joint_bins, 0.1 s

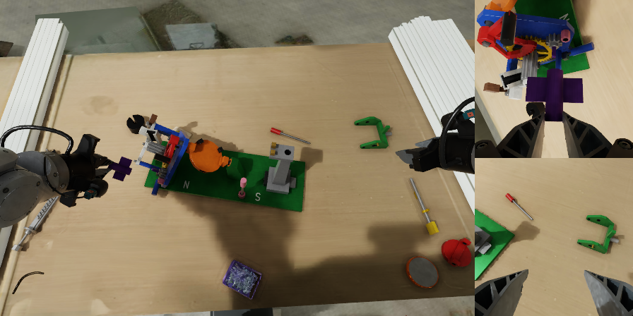R joints -84 53 55 -122 113 12 20, 371 -360 235, 54 19 -82, 34 -94 0, 50. L joints -82 -59 111 -128 -28 -10 -3, 387 284 198, 52 -21 -83, -70 45 -56, 15. Camera 101 15 757, 46 -2 -89, -5 -100 0

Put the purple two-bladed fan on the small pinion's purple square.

128 128 128 128 128 128 128 154 144 143 113 135 135 141 123 0
